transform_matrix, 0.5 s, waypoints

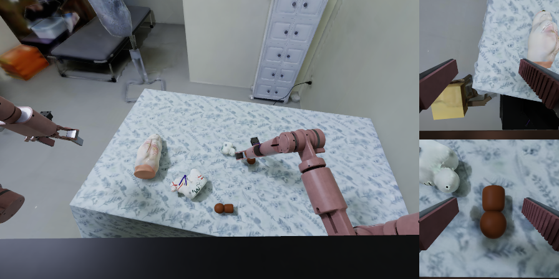R 529 -167 22, 47 11 -87, 21 -98 -1, 81. L 443 442 223, 30 -1 -95, 1 -100 1, 81. Base. Head 0 52. Camera 60 0 722, 62 0 -78, -1 -100 0
right matrix: 0.855 0.213 0.472 0.529 0.183 -0.977 0.109 -0.167 0.485 -0.007 -0.875 0.022; gripper: 0.081
left matrix: 0.954 0.014 0.300 0.443 0.018 -1.000 -0.010 0.442 0.300 0.015 -0.954 0.223; gripper: 0.081
base: 0.000 0.000 0.000
head: 0.000 0.905

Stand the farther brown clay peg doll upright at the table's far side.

right matrix: 0.857 0.205 0.473 0.529 0.176 -0.979 0.105 -0.168 0.484 -0.007 -0.875 0.022; gripper: 0.000
left matrix: 0.954 0.014 0.300 0.443 0.017 -1.000 -0.010 0.442 0.299 0.014 -0.954 0.223
head: 0.000 0.903
